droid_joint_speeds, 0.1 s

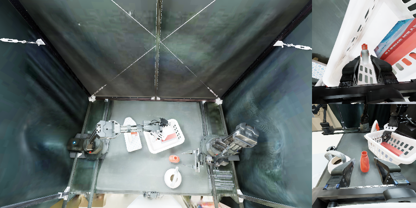R joints 61 -9 76 74 -69 -22, -93 -198 118, 9 96 -25, 100 -9 -1, 60. L joints 10 31 -12 -1 70 -47, 74 -10 54, -1 -2 -100, -56 -83 2, 31. Camera -174 11 1146, 44 -1 -90, 2 -100 2

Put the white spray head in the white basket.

[0.00, 0.00, 0.00, 0.00, 0.00, 0.00, 0.04, 0.00, -0.10, -0.15, 0.00, 0.30, -0.01, 0.49]
